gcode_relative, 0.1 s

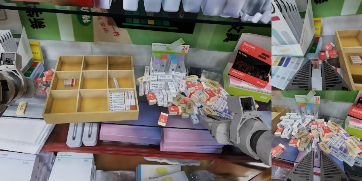R 591 -331 29, 73 3 -69, 4 -100 1, 19. L 774 280 36, 72 14 -68, 8 -99 -12, 33. Camera 241 -21 568, 67 -11 -74, -11 -99 6

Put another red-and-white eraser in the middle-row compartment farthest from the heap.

T1 G91 G1 X0.0 Y0.0 Z0.0 A0.0 B0.0 C0.0 S20.1
T2 G91 G1 X0.3 Y0.1 Z-0.6
